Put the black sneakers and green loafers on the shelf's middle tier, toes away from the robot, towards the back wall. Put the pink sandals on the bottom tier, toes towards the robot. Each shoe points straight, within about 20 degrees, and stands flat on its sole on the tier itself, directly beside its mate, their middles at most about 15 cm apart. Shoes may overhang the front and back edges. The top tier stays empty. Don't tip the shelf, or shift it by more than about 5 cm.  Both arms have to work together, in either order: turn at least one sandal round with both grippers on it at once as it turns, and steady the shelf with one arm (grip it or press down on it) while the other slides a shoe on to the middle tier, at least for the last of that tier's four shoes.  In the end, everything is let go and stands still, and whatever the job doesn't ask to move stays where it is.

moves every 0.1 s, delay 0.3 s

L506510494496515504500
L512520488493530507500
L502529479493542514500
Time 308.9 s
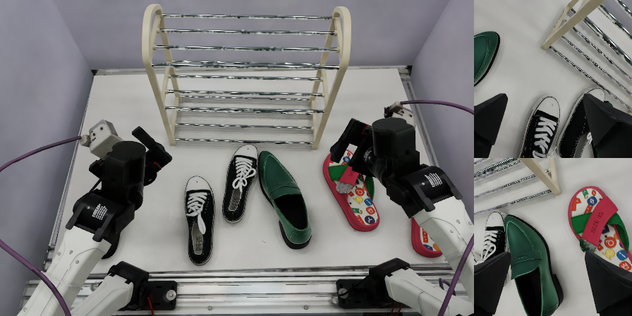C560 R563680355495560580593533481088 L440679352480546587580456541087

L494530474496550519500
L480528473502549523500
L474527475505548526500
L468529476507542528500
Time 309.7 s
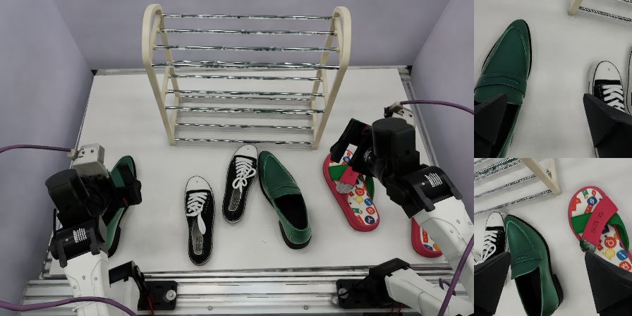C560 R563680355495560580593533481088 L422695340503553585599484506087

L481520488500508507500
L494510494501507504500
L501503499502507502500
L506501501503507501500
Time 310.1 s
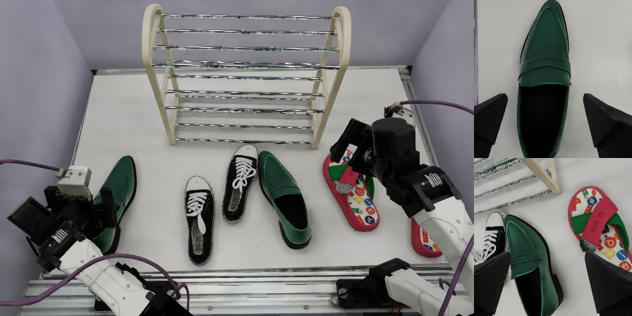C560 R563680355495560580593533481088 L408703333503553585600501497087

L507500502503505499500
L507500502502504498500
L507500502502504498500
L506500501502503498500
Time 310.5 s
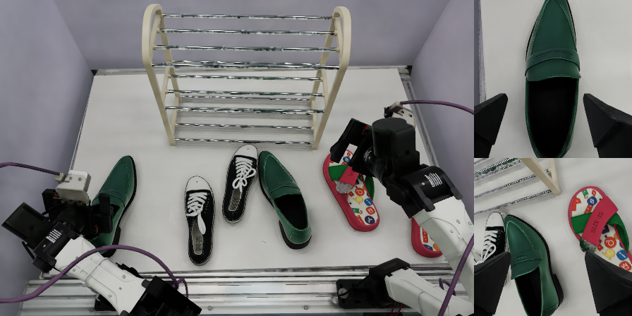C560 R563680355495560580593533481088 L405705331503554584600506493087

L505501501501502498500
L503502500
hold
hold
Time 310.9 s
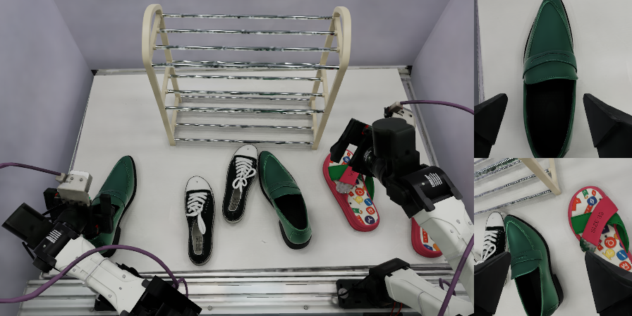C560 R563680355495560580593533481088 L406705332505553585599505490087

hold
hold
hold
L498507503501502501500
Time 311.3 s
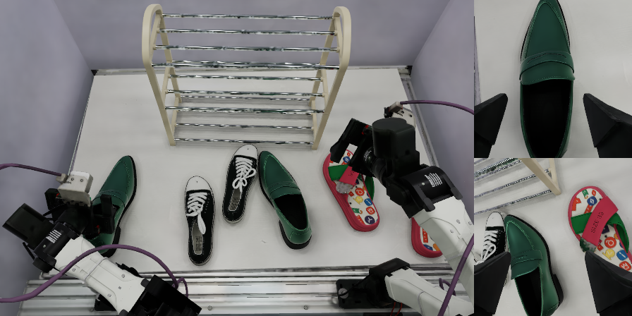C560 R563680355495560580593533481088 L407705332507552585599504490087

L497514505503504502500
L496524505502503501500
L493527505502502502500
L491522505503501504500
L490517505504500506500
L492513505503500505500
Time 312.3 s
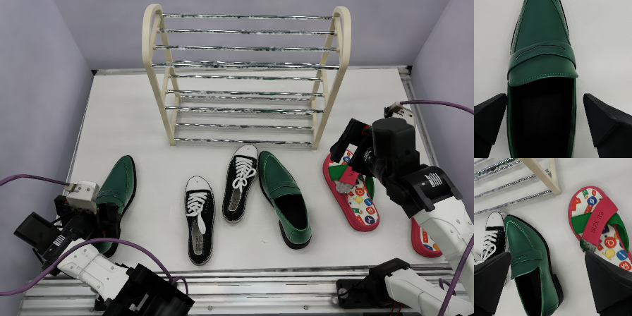C560 R563680355495560580593533481088 L407717333511551585599502486087

L498503499
L499503499
L499503499
L499502499
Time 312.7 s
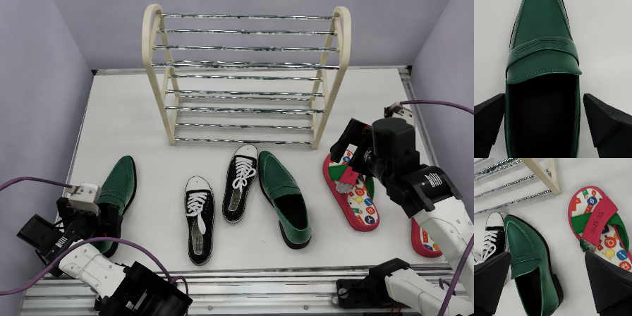C560 R563680355495560580593533481088 L407719333510551585599503486087

L499502499
L499502499
L499502499
L498502499
L498502499
L499502499
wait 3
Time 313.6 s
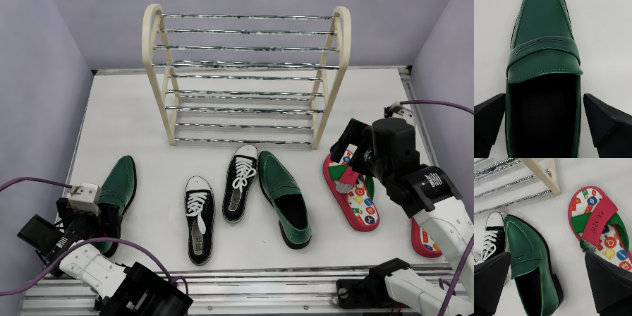C560 R563680355495560580593533481088 L406720333509552585599503487087

hold
L501501500500500499460
L501501500500500499460
L502500500500501498460
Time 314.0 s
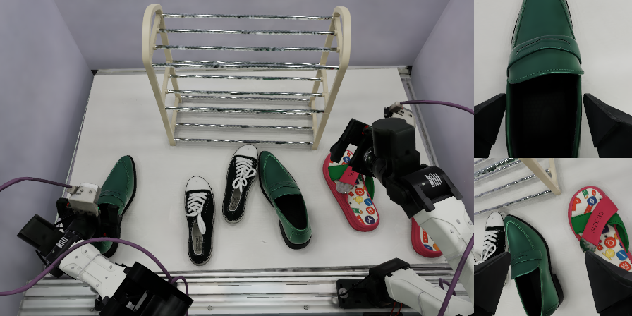C560 R563680355495560580593533481088 L406720333509552585599504487087

L502500500500501499460
L502500500500501499460
L502500500
L502500500
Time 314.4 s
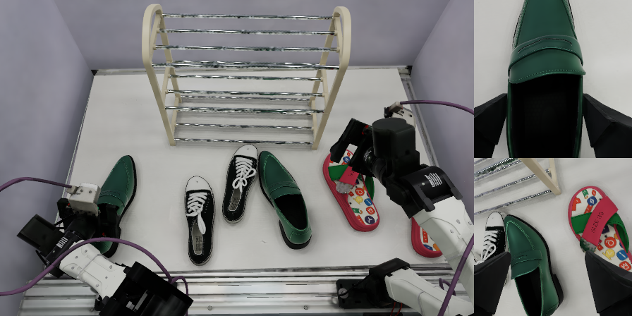C560 R563680355495560580593533481088 L406720333508552585599504488081

L504491499499501497490
L506482498498501496490
L506470497496499495490
L505458496495497495490
L508450496493492497490
L511445497491488500490
L524436505495488505490
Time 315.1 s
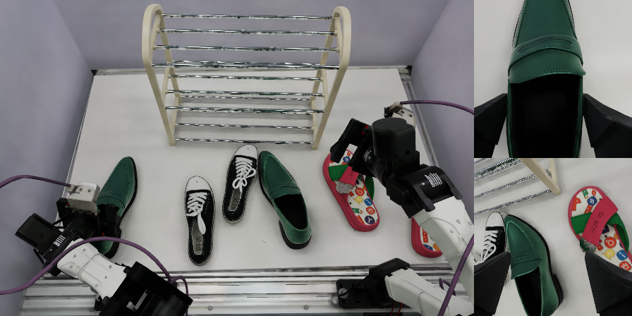C560 R563680355495560580593533481088 L407719331509556583599500489081

L533430511499488507490
L542432516504490506490
L545434518508490503490
L543436520512488500490
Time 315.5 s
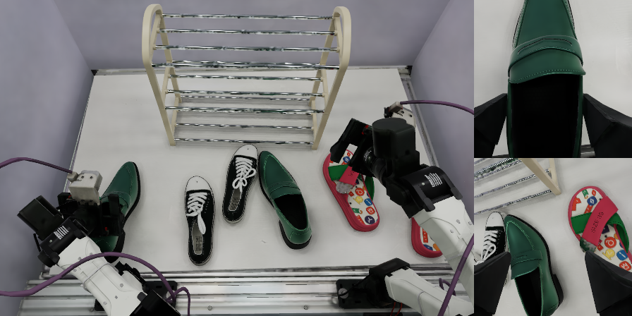C560 R563680355495560580593533481088 L411711329507566575600496494081

L541434523516486498490
L543427527522483496490
L547422531526481493490
L559418531528481490490
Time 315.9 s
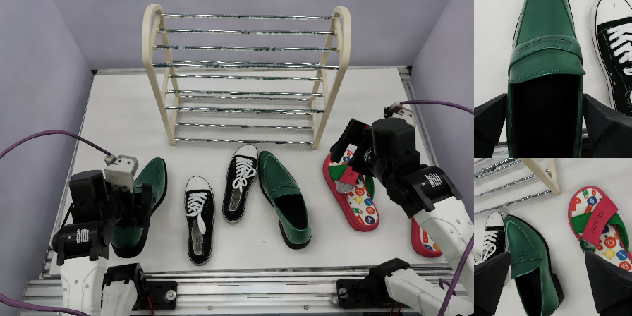C560 R563680355495560580593533481088 L434700330510572568599501484081

L568416530530481487490
L575416526531480486490
L580418523531480484490
L579419519532479483490
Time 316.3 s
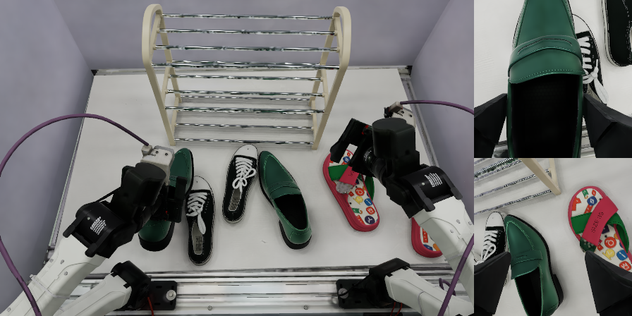C560 R563680355495560580593533481088 L454690332510569571598506480081

L578421516532479483490
L573424512531480483490
L570430510530483484490
L554446508524487487490
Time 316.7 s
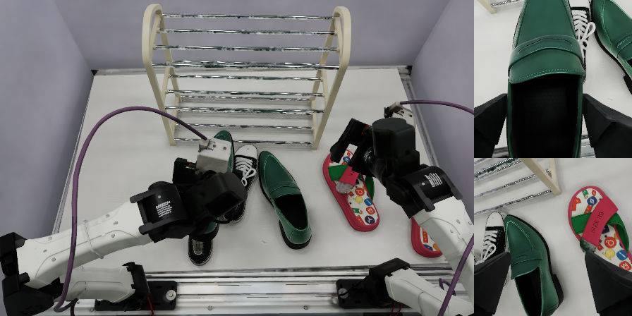C560 R563680355495560580593533481088 L483680333508559580598510483081

L538458506519491490490
L515460508516492490490
L501456510516492490490
L494452511516493489490
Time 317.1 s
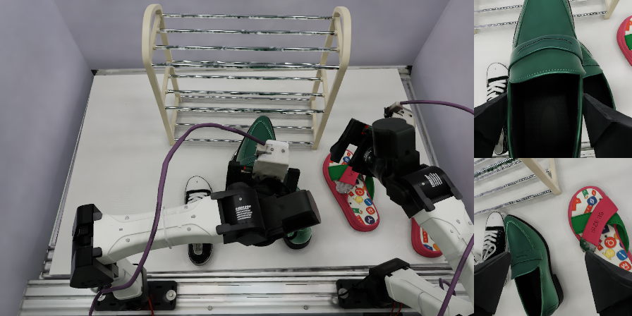C560 R563680355495560580593533481088 L509674332505548587599508490081

L493450512516493489490
L494452512516493489490
L495452511516494489490
L494454511515494490490
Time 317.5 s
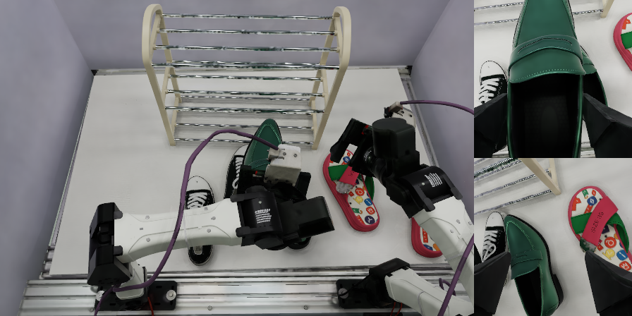C560 R563680355495560580593533481088 L512676332503548587599509491081

L493462510514495493490
L492470509511495494490
L492479508509496497490
L495487506507496498490
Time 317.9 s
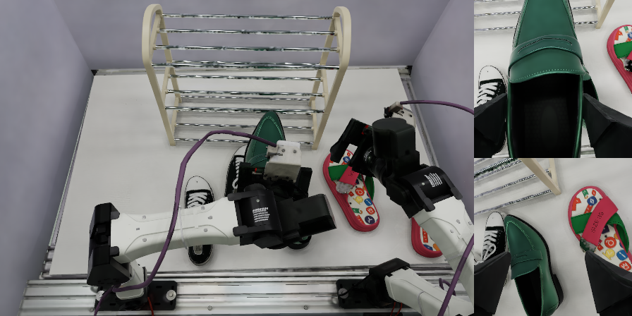C560 R563680355495560580593533481088 L513670332504544590600504493081

L498495505505498500490
L501499503
L502502501
L502504500
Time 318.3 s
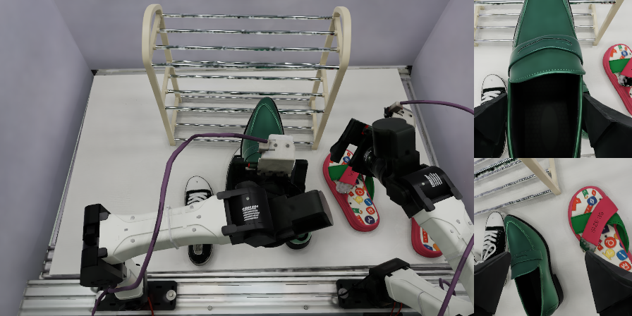C560 R563680355495560580593533481088 L511664334503537593600500497081

L501505500
L500505500
L500505499
L499505499499500503490
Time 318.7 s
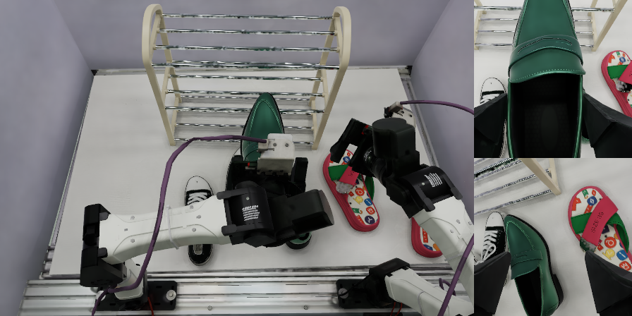C560 R563680355495560580593533481088 L511663335503535594600498498081

L499505499499500503490
L499505499499500503490
L499505499
L499503506499502506490
L500500512500503509490
L500498519500503507490
L502497523500502503490
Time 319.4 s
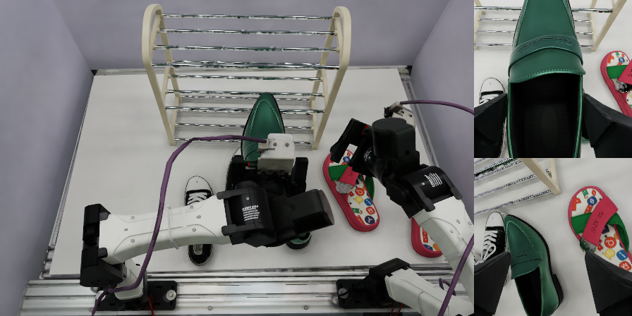C560 R563680355495560580593533481088 L511663335503534594600498498081

L503497526
L505495524500502498490
L507492524500504496490
L509492524499505495490
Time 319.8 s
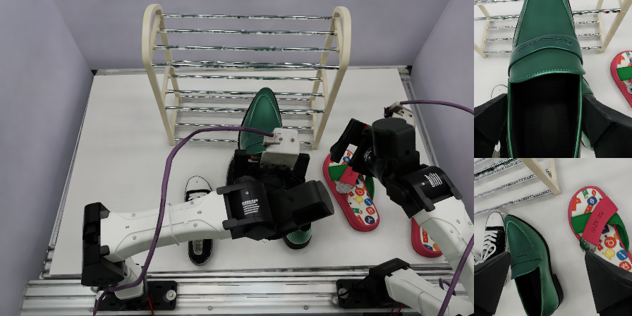C560 R563680355495560580593533481088 L510663339500533594600507497081

R497506499502499496500 L510490526499505494490
R495512498504498492500 L510487528499505492490
R481522493507492487500 L512486531500506492490
R471525490511487483500 L514486533500507492490
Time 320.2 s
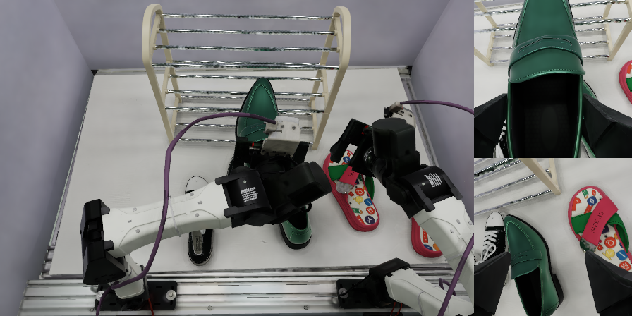C560 R563680355495560580593533481088 L510663346498531595599511498081

R456526486515481482500 L516484539501508492490
R448526484517478482500 L519484543501509492490
R447524484516479485500 L522482552502509492490
R449521484515480488500 L525479559503510492490
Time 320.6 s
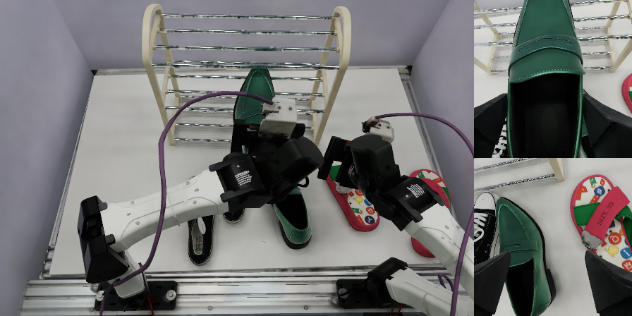C560 R555690349491560579597522494088 L508660356497531595599511500081

R461516488511485492500 L526476564504509491490
R470515489507488493500 L524472566506509489490
R484506497506494496500 L521473556506508489490
R493498502505498499500 L520476546507508489490
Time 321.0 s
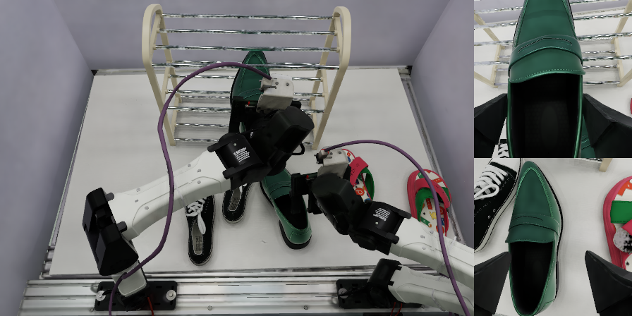C560 R540700341478555580597508521088 L507660368495531595599513501081

R498494505505501500500 L521478536507508489490
R500494505504502500500 L523478531508509488490
R501495505504502500500 L524477530508510488490
R501496505504502500500 L523477530508510487490
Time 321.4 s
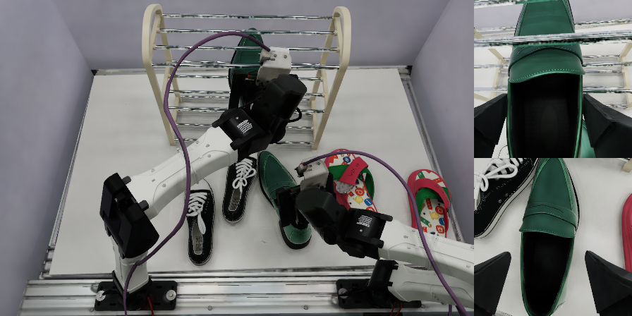C560 R532706337471555578594501534088 L506660386492530595599515504081

R501496504503501500500 L521477531508509487490
R501498502 L520479531507509487490
L520484527506509487490
L521490523504509487490
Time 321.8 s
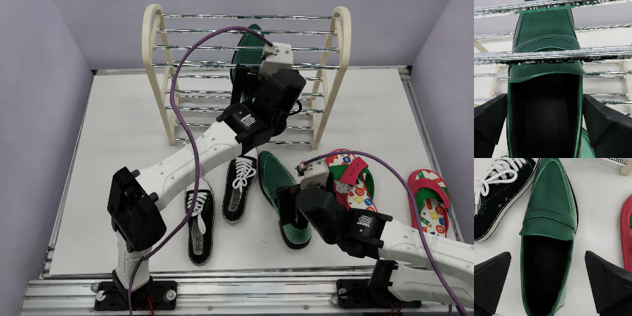C560 R532705338472553580595501532088 L508662392492529595599516503081

L521494518503509487490
L521497514502509487490
L521498512501509486490
L520501510500508486490
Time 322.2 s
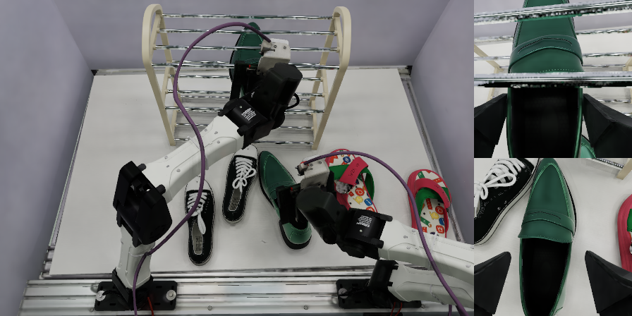C560 R532704339473552581595500532088 L507665397491530595599516504081

L519504510499508487490
L517508510499507489490
L517506509499507490490
L516503508500507490490
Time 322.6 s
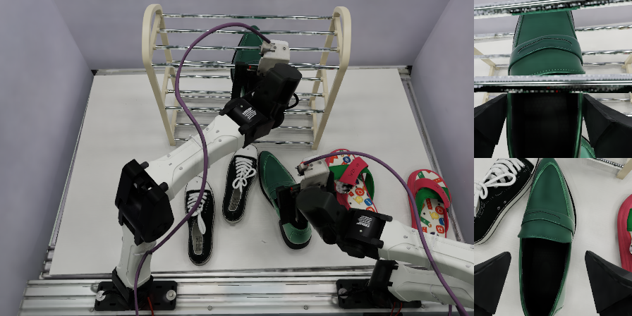C560 R532705339473552581595500532088 L508668398493532595599514503081

L517499507500507490490
L517499507500507490490
L517499507500507490490
L517499507500507490490
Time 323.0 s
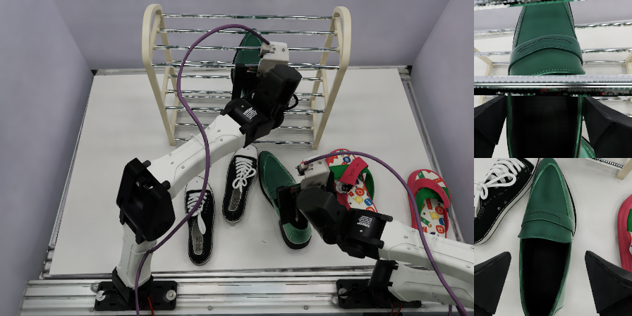C560 R532704338472552581595500532088 L508670399492533594599514503081

L516499507500507490490
L517499506500508490490
L516498505500507492490
L515498503501507494490
L514498501501505496490
L511498500501504497490
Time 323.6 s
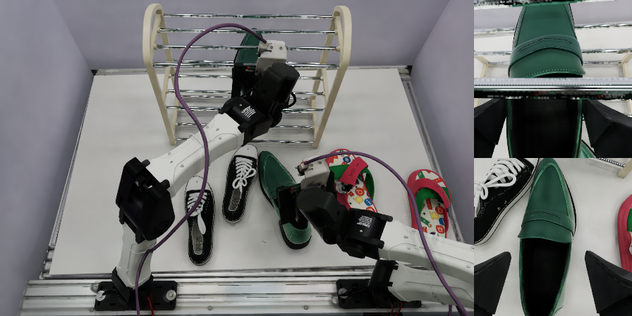C560 R532704338472552581595500532088 L508670400495534594600510502081

L505497499
L503497498
L500497497
L500497498
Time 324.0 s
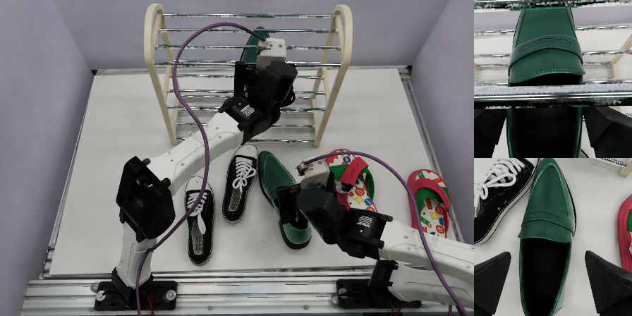C560 R532704338472552581595500532088 L511670401500534594600504498081

L500497498
L500497498
L500498498
L500497498
L500498498
L499498498
L497498500
L494498502
L494498502
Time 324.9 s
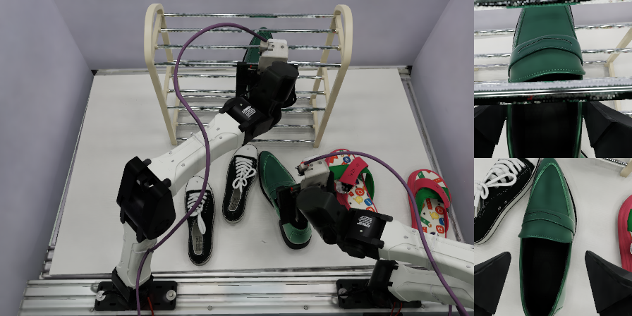C560 R532704338472552581595500532088 L512670401502534594600504496081

L494498502
R496506502501501501500 L494498502500499501514
R492512504503502503500 L495498501500499501508
R490521504502501503500 L496498501500499501508
R489524505503502503500 L496503498499500503500
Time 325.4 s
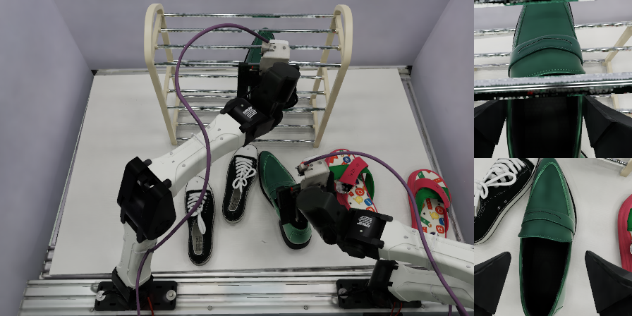C560 R532705338472552581595500532088 L513670400503534594600504496081

R492520507503503504500 L493516484495499506500
R492515507504503505500 L490519474494498507500
R495512507504503505500 L486516455494496507500
R497513507503503503500 L486511438494495506500
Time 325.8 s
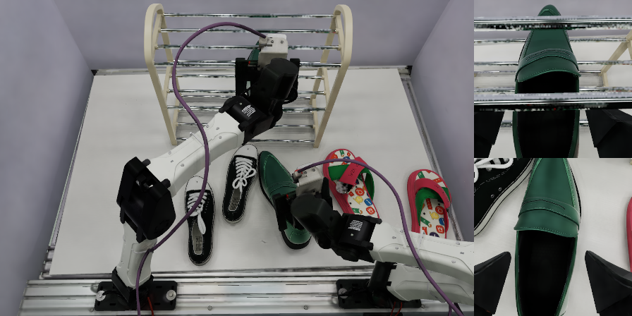C560 R531714337472555579594498534088 L513666402502529596600500498087

R498506506503503503500 L486509426494496505500
R497500507503503503500 L487509421494497503500
R497494507503503504500 L480524421492497503500
R497495506503503503500 L472540422490497503500
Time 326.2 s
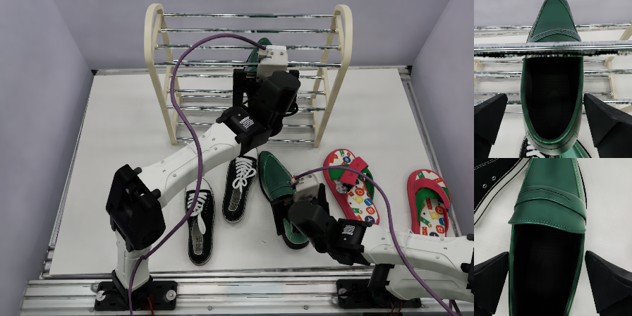C560 R531721337472555579594498535088 L511666391499530595600503500088

R498496506503503503500 L461557424488496505500
R499496506503503502500 L455564425487496505500
R500497505502503502500 L451565428488496505500
R501497504502503501500 L448565430489497504500
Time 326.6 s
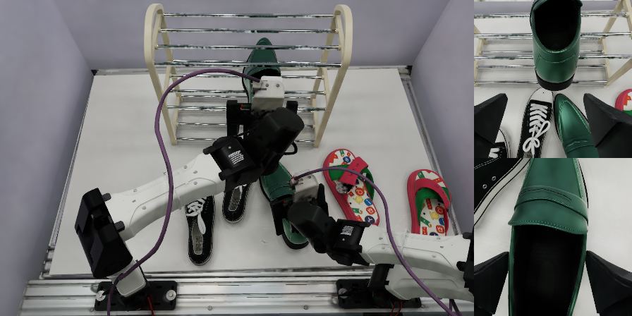C560 R530721337472554579594498534088 L507666367501533594600501498088

R501498503 L445566432490498504500
R501499502 L442567433490498505500
L441566435491500505500
L440565436491501506500
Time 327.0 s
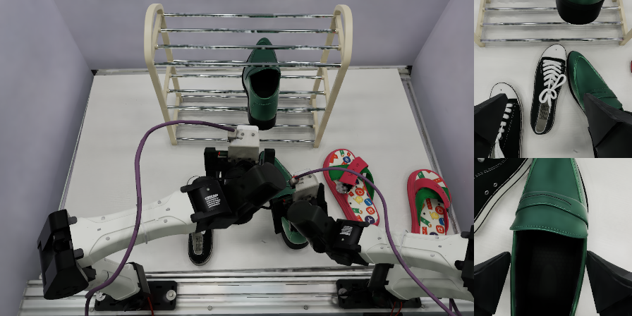C560 R530720338472552581595499533088 L496681345503542591600500497088

L442562442492504507500
L445555448493506507500
L456543462496507508500
L465533472498507509500
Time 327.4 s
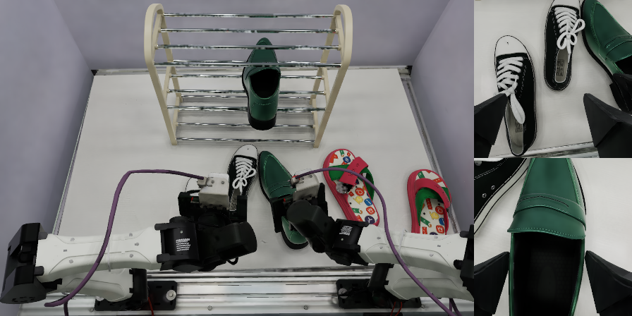C560 R530720339474552581595499531088 L483697324511549586599495490088

L473522487500503510500
L477518495501500511500
L478515501501498512500
L479514503502498512500
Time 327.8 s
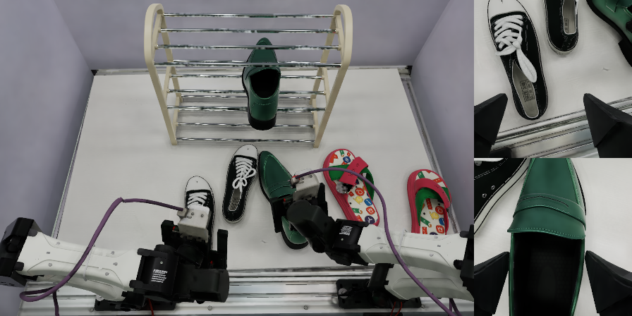C560 R530720339474552581595499531088 L476706311522553582597491479088

L479514503502499513500
L479514503502499513500
L481512502502499512500
L486507502501499509500
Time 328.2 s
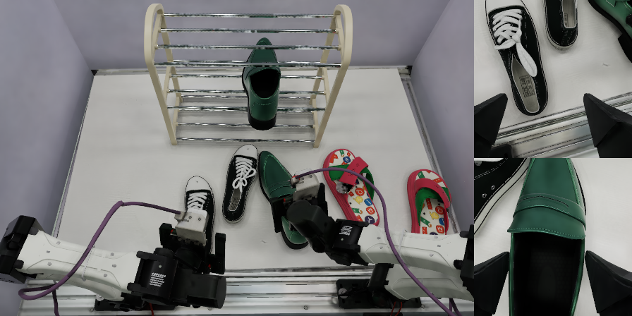C560 R530720339474552581595499531088 L475707310523553582597490479088

L491504501501500506500
L495501500501500503500
L498500500
hold
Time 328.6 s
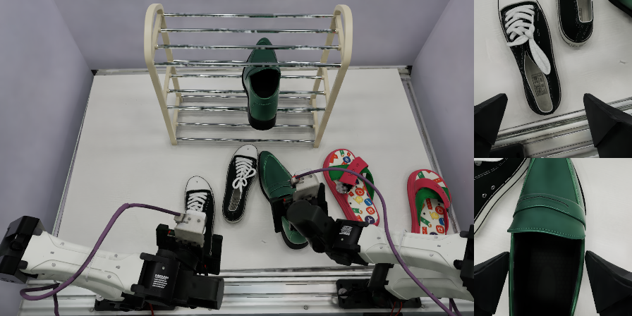C560 R530720339474552581595499531088 L471709311517554582598499480088

hold
L502499500
L502499500
L502499500
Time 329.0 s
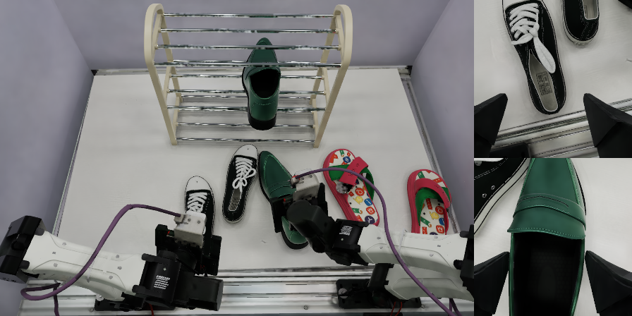C560 R530720339474552581595499531088 L470710310516554583598501480088

L502499500
L502499500
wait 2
R499499500500499500460 L503502505500500500492
R499499500500499501460 L506505510500499500492
R499499500500499501460 L506507515500497499494
R499499500499499501460 L504509518500495500500
R501492499499500499460 L505510519500495499500
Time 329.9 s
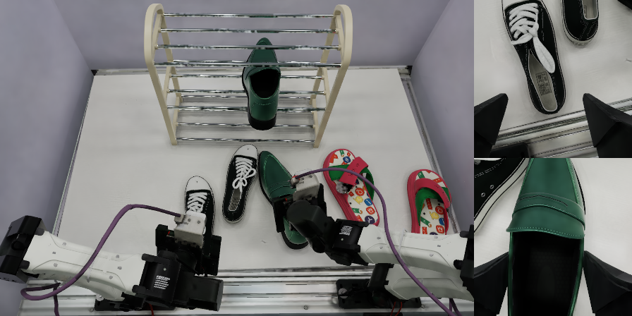C560 R531720339474552581595499531080 L471710311516554583598501480084

R502486498498500498490 L505510519500494498500
R503475498 L505513520500492497500
R503465500500501499490 L506514520500490496500
R503457503503504501490 L506518520500490497500
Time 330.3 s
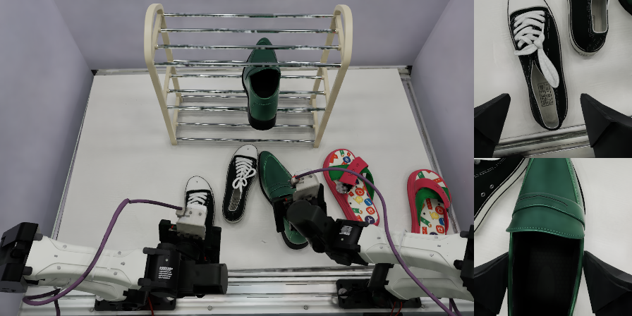C560 R531720338474553581595498531081 L470712316510553584599500488081

R502451506505507503490 L505520520499489497500
R502447508507510504490 L504521517499492497500
R504445509509512505490 L504521513500494497500
R509441509511516504490 L503521508499497498500
